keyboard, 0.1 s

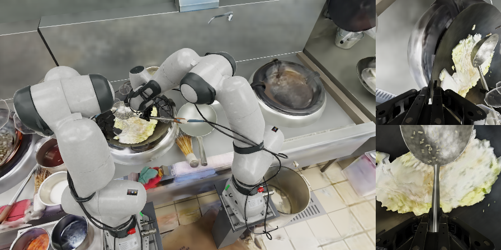R -221 1000 829, 2 100 0, 31 -1 95, 19. L -427 995 672, 28 86 42, 49 -51 71, 9. Camera 1184, 1 79 62, 100 -1 0

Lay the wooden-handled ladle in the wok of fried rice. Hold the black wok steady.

R> x19 L> x9
